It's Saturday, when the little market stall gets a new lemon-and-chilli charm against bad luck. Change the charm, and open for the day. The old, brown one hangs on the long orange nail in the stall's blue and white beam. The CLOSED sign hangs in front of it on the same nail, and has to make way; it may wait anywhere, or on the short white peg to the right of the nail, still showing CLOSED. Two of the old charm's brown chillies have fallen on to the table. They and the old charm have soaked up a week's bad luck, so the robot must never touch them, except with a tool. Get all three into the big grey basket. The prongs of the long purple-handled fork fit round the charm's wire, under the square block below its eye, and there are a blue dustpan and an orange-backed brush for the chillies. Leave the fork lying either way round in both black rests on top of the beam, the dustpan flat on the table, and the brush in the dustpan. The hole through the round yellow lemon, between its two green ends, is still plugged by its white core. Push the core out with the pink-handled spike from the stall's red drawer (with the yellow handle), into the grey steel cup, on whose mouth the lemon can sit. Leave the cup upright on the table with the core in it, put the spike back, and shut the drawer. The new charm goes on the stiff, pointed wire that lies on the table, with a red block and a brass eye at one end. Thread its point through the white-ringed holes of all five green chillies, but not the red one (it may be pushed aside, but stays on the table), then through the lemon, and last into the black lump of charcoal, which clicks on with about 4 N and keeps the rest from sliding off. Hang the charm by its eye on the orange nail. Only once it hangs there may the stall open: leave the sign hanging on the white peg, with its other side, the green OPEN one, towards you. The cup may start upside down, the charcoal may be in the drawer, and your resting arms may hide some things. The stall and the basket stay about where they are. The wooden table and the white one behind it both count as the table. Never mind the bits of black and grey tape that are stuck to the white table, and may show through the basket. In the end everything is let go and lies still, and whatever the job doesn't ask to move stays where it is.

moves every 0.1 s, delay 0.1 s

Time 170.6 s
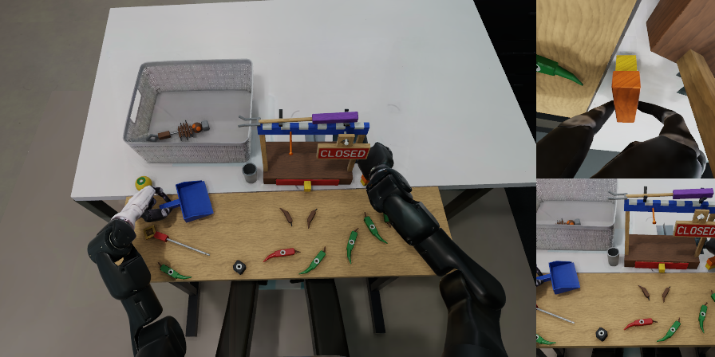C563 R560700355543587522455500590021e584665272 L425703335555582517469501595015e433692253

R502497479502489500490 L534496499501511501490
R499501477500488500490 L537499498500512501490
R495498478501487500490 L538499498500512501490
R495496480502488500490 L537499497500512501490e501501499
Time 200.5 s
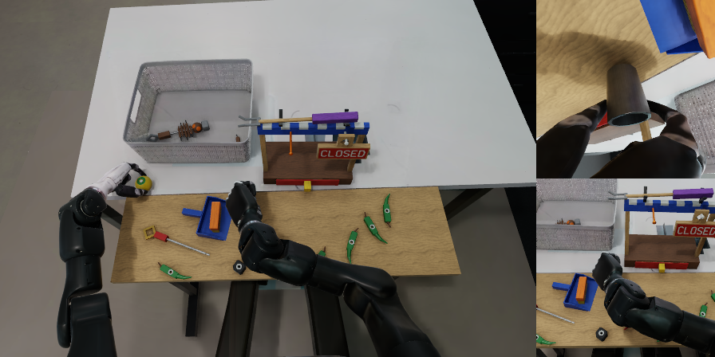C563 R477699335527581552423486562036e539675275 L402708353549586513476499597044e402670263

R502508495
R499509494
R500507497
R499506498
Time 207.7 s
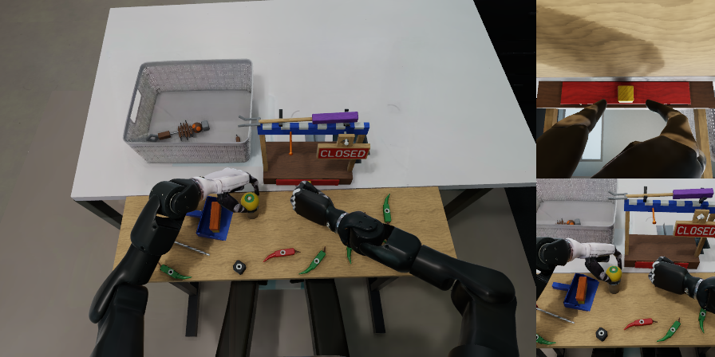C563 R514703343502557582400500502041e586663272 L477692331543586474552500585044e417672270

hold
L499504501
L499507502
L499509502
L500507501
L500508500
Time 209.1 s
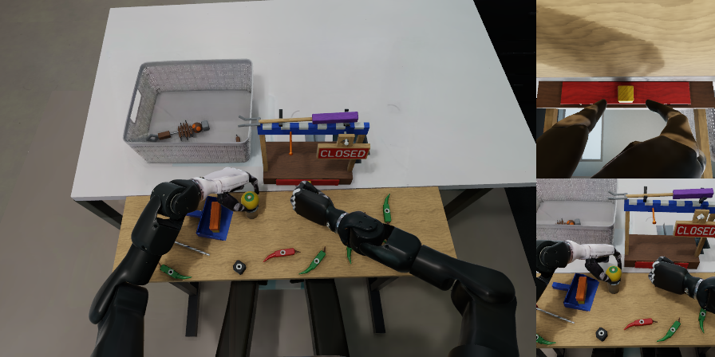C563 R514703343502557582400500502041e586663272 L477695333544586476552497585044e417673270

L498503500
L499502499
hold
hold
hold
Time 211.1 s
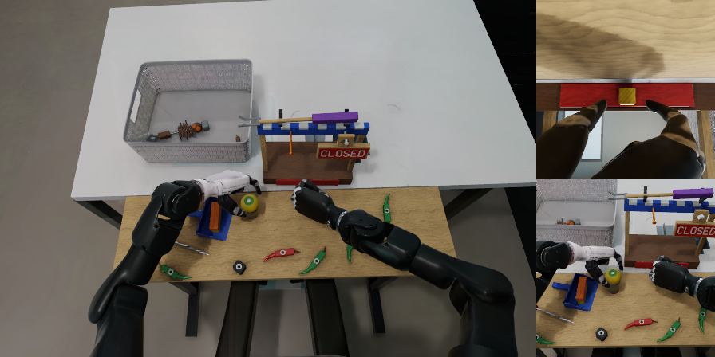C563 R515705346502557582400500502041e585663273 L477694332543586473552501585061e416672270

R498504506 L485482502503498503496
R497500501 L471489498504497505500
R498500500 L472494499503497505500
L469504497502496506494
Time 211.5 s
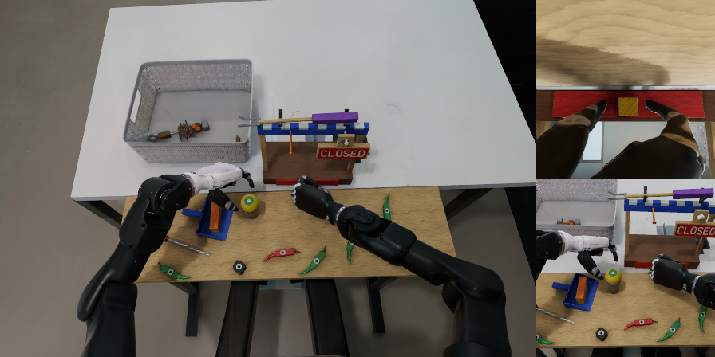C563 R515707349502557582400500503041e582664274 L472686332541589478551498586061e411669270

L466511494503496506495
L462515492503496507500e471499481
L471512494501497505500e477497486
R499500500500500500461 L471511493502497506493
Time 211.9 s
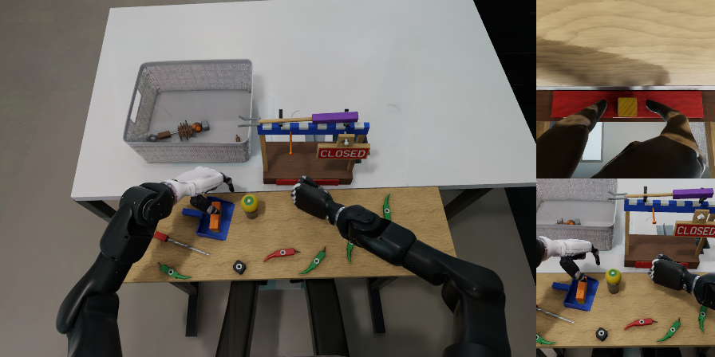C563 R514707349502557582400500503041e582664274 L460688330534592484548498588056e403668265

R500500500500500500461 L468511492503497507493
R500500500500500500486 L462515490503497508500
R500500500500501500486 L472512492502497506500
R500500500500501500486 L472511491502497506494
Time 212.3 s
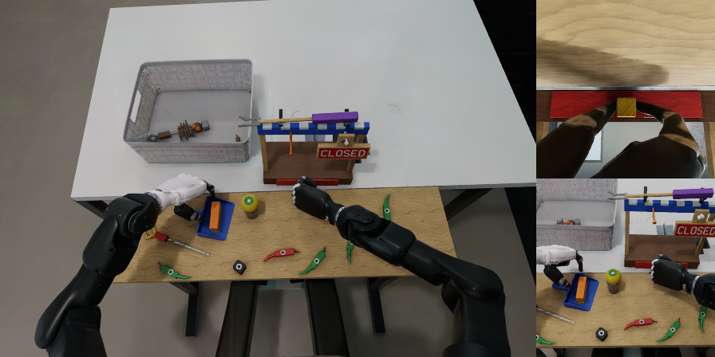C563 R514707349502557582400500502018e582664274 L449692328527596488545498589049e396668259

L469511489503497507494
L462513488503497509500
L472510490501498506500
L473509490502497506500
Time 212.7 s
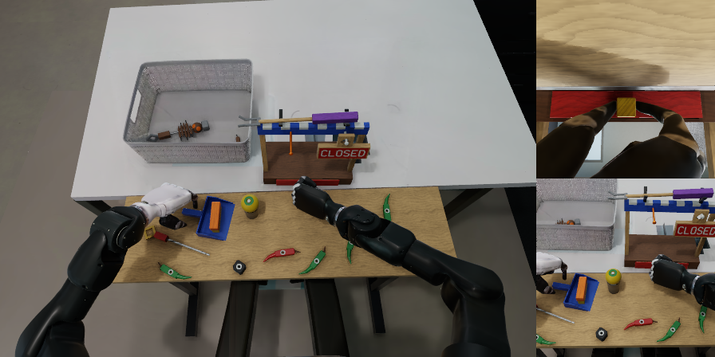C563 R514707349502557582400500503018e582664274 L438696324518598492543499590043e389668252

L470509489503498508500
L468510487502498508500
L472509489502498506500e491504480
L479510491501498505500e496507483
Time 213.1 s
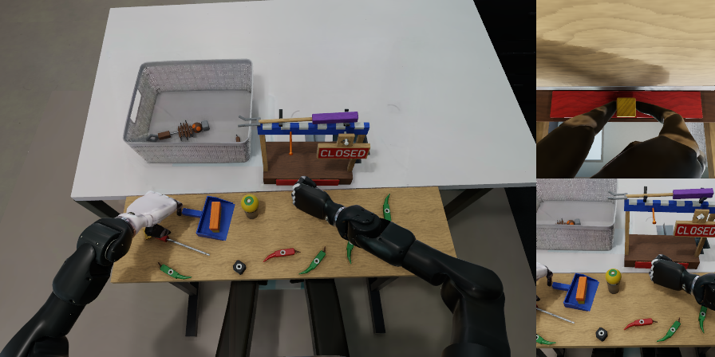C563 R514707349503557582400500503018e582664274 L427698321509600497541499591043e384667246

L485512491500498504500
L489512491499499503500
L490509493500500503500
L492507496
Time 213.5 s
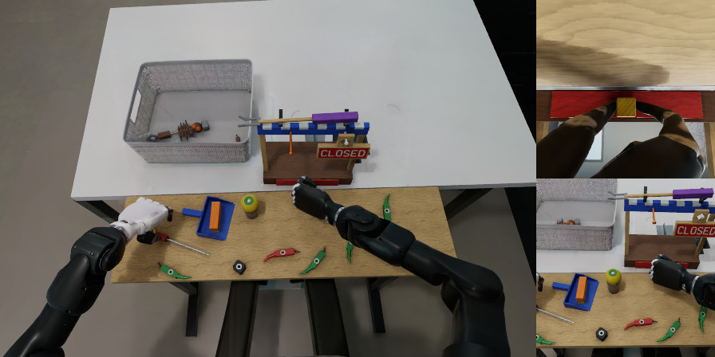C563 R514707349503557582400500503018e582664274 L422701318504600498539500592043e383669241

L492506496500500502500
L492505497500499502500
L493505497501499502500e501506493
L493506497e502506493
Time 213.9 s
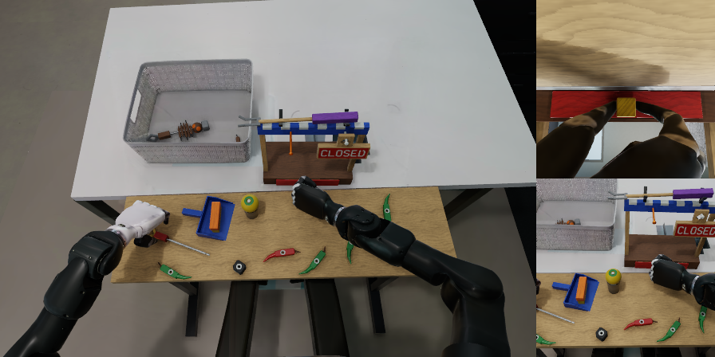C563 R514707349503557582400500503018e582664274 L419703317501600499539500592043e382669239

L497505497
L500504498
L501502499
hold
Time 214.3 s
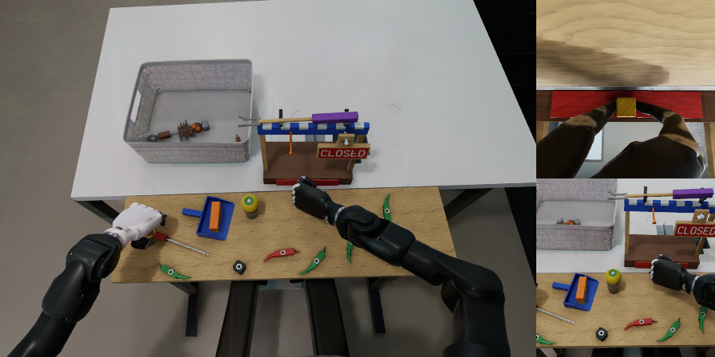C563 R514707349503557582400500503018e582664274 L417704316500600499538501592043e382670237

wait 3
R500500489
R500500477
R499500470
R499500469
R499500472
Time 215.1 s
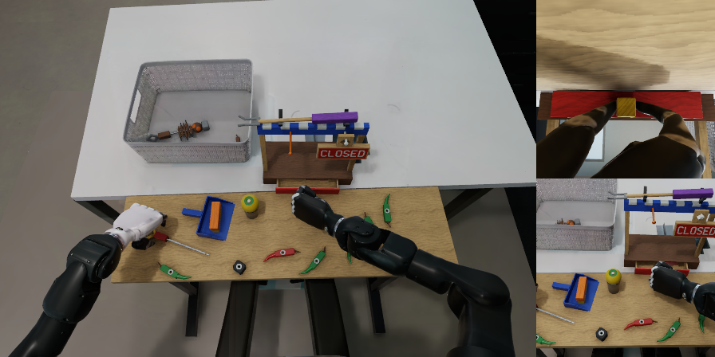C563 R514707341504557582400501504018e585666271 L417704316500600499538501592043e382670237

R499500476
R499500480
R499500487
R499500489
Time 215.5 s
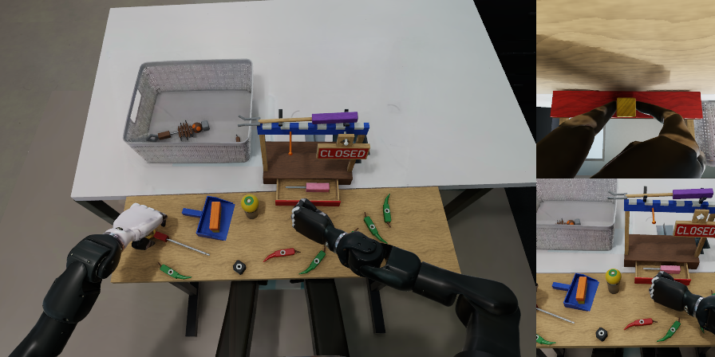C563 R514707333503557582400501504018e588667267 L417704316500600499538501592043e382670237

R499499489
R499499489
R499500490
R499499491
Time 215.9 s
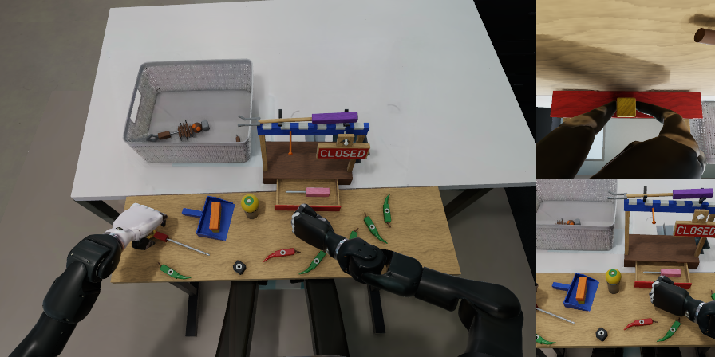C563 R513707330503557582400501504018e590668266 L417704316500600499538500592043e382670237

R499499491
R499499491
R499499494
R499499497
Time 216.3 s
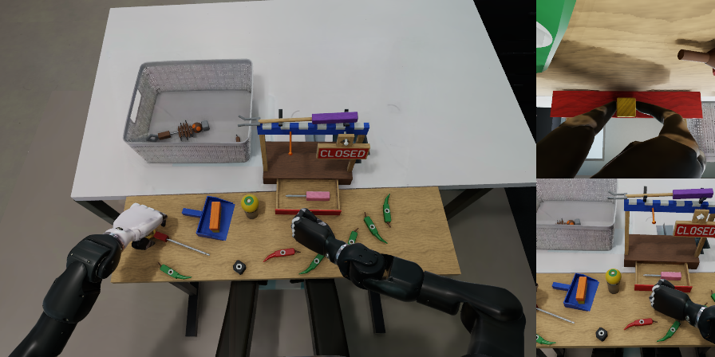C563 R513707327503557582400501504018e590668265 L417704316500600499538500592043e382670237

R499499498
R499499498
hold
hold
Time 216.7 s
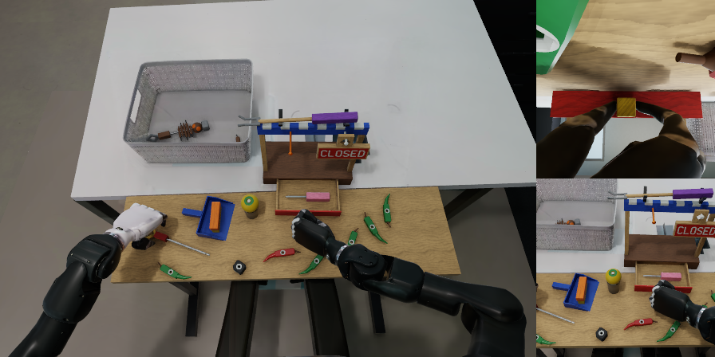C563 R513707326503557582400500504018e591668265 L417704316500600499538500592043e382670237

R499499499500499500524
R499500499500499500524
R499500500500499500515
R502501502500501499505
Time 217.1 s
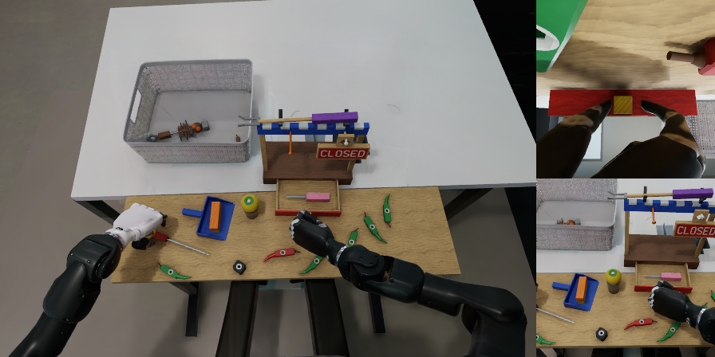C563 R512707326501557582400499502031e591668264 L417704316500600499538500592043e382670237

R502501501
R502502501
hold
hold
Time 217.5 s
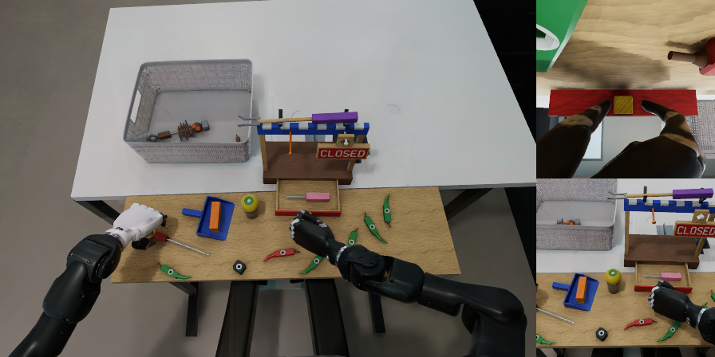C563 R513707326502557582400500502032e591668265 L417704316500600499538500592043e382670237

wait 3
R501485501499502501500
R500469501498503503500
R499471503497506507500
R500481506495511509500
R500492505492513510500
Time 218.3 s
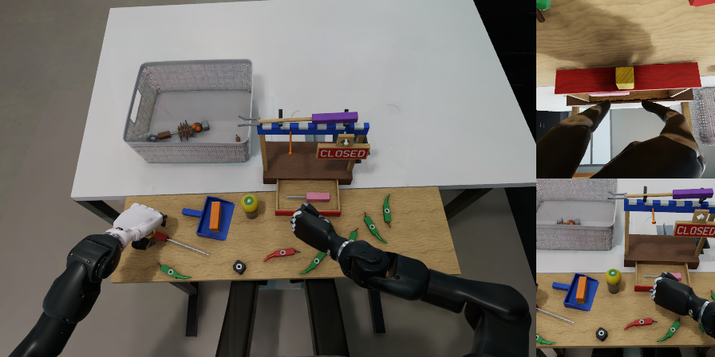C563 R514699327506561579401495511032e591666266 L417704316500600499538500592043e382670237

R497494503492512511500
R497495503492513511500
R498497502492513511500
R497497502492513512500
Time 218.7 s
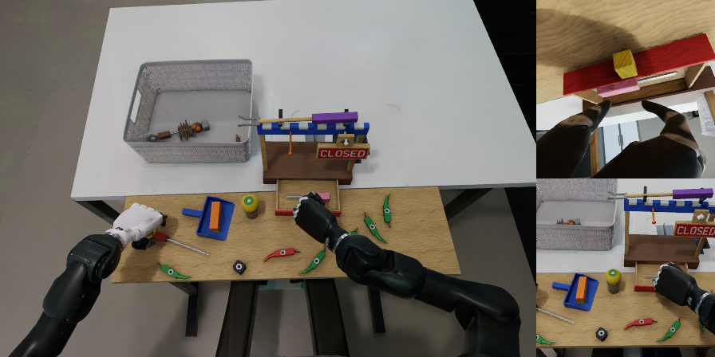C563 R515697330512571570407484532032e588669266 L417704316500600499538500592042e382670237

R498497503492513512500
R498497503491512511500
R498498503491512511500
R499497505492513511500e482516495
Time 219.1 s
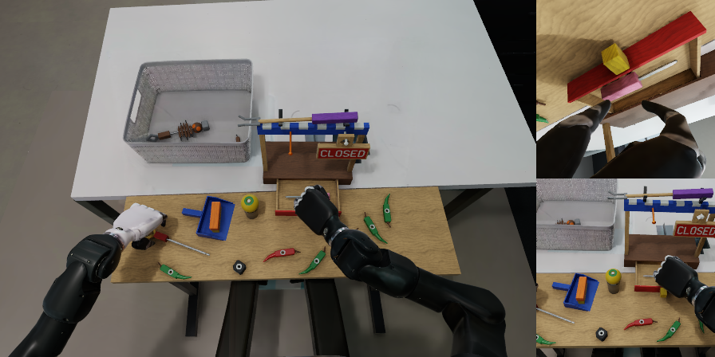C563 R516696331513580559417476551033e584673265 L417704316500600499538500592042e382670237

R499498504492513511500e480518494
R498501503491513512500
R497502503490513512500
R499500504491513512500
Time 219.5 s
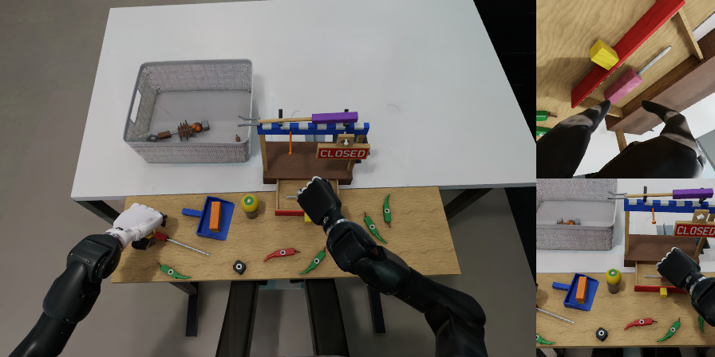C563 R517695334511588547433472569033e577678264 L417704316500600499538500592042e382670237

R498499504491513511500e474515495
R499499505491513511500e470517494
R496502503491512513500
R497504503491512512500
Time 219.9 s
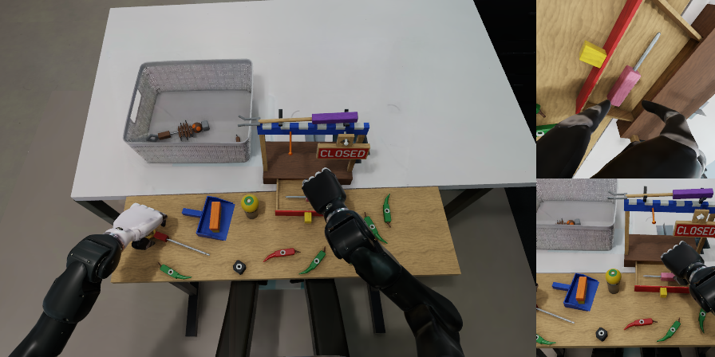C563 R518694336505594534452472583033e568682264 L417704316500600499538500592042e382670237

R499503504490513511500
R499503504490513511500e468509497
R498501506492512512500e464510496
R494504504491512513500
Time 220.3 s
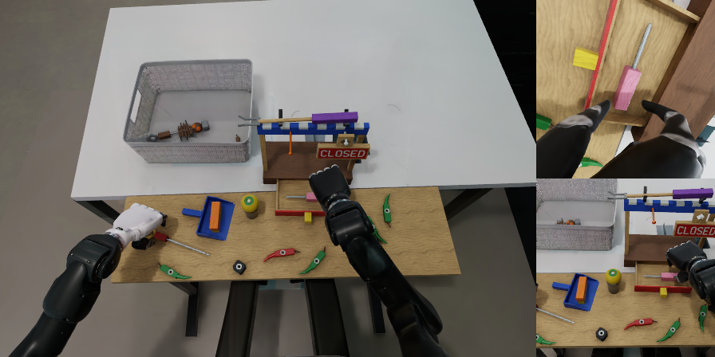C563 R520695339496597522473478594033e560684264 L417704316500600499538500592042e382670237

R496508503490512511500
R498507504493509508500e474503498
R498504504497505505500e474504496
R494506501497503505500
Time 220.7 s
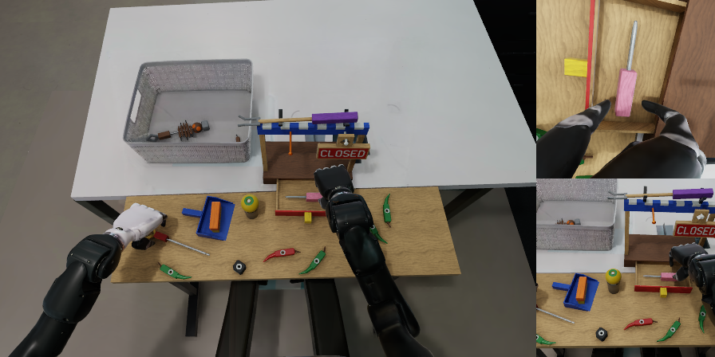C563 R520698340487598513490486598033e551686263 L417704316500600499538500592042e382670237

R495508501497503504500
R499508502497504504500
R500505502498503503500e483502496
R499502501e485502496
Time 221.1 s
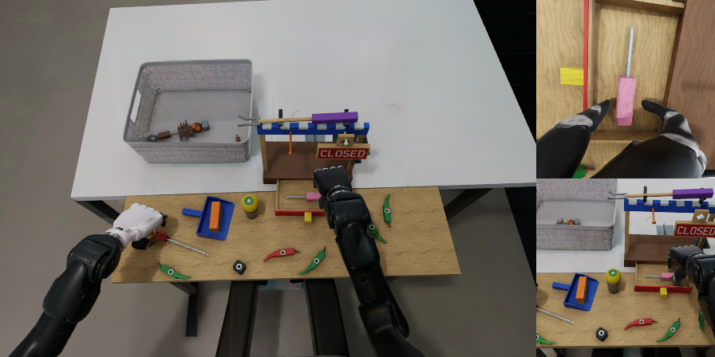C563 R520700341484598510495489599033e546686262 L417704316500600499538500592042e382670237

R494501499
R496501499
R498501499
hold
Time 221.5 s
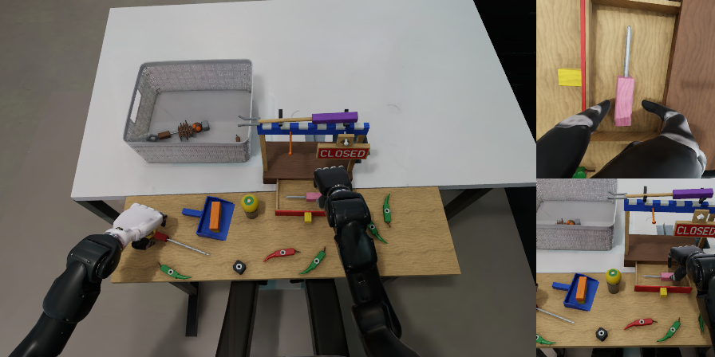C563 R519700341482598509496490599033e543687262 L417704316500600499538500592042e382670237

hold
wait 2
R499505501
R499510501
R499512500
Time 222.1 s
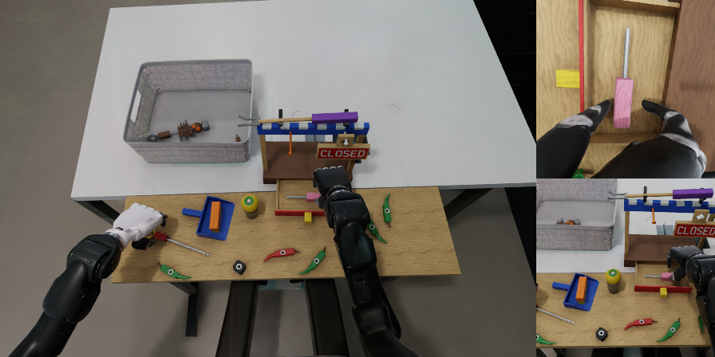C563 R519701342482598510496489599033e543687261 L417704316500600499538500592042e382670237

R499508499
R499507499e493502495
R499507500e493503495
R498509499
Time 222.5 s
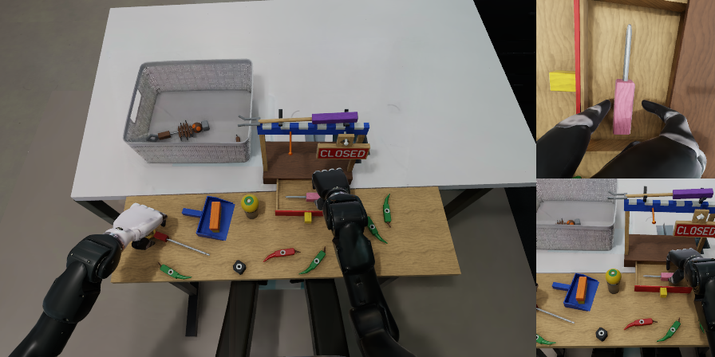C563 R519704342482598510495489599033e542688260 L417704316500600499538500592042e382670237

R500509500
R501508500
R501505500500500500464
R501502500500500500464
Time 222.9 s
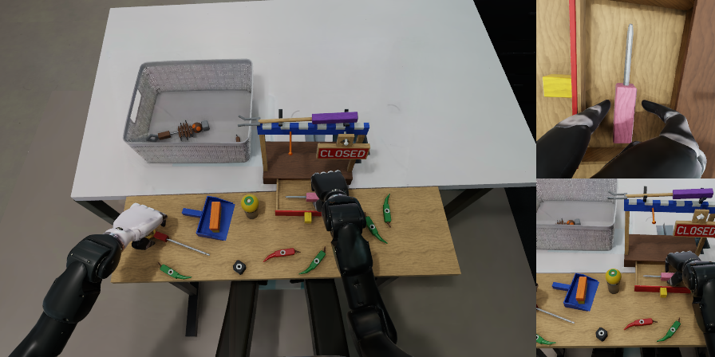C563 R518707342482598510495489599026e541688259 L417704316500600499538500592042e382670237

R501501500500500500485
R500500500500500500485
R501501500500500500485
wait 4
R499479499501499498490
R497459497503497497490
R492461498509493494490
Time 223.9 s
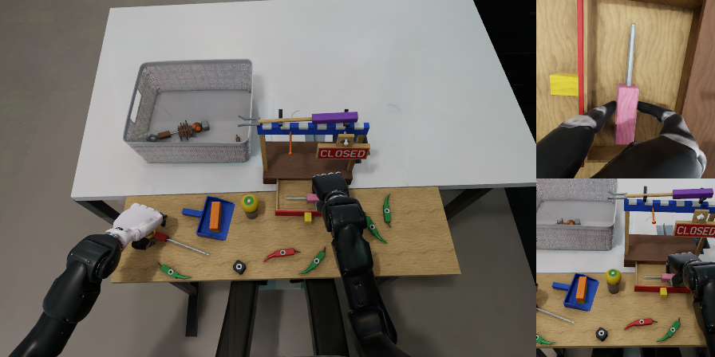C563 R518705340483598508494491599019e541688259 L417704316500600499538500592042e382670237

R488473499513491490490
R487485495512490489490
R488489493511489489490
R489489494511489488490
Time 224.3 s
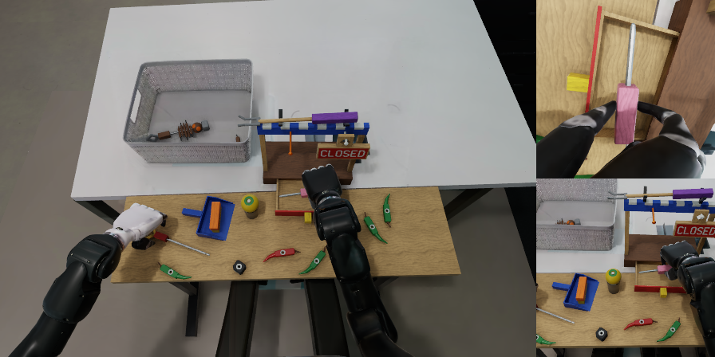C563 R514695339493597522480477595019e541688259 L417704316500600499538500592042e382670237

R489488495511489488490
R489487495511489488490
R489486495512490488490
R489485495512490488490
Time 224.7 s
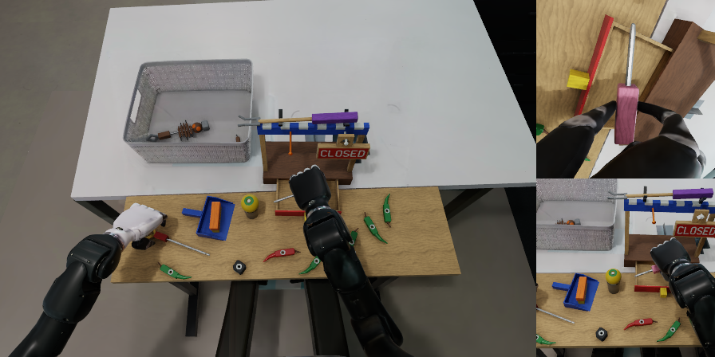C563 R509690337505593537461468586019e544689258 L417704316500600499538500592042e382670237

R488486494511489488490
R488485495511489488490
R489485496511489488490
R488484496511489488490
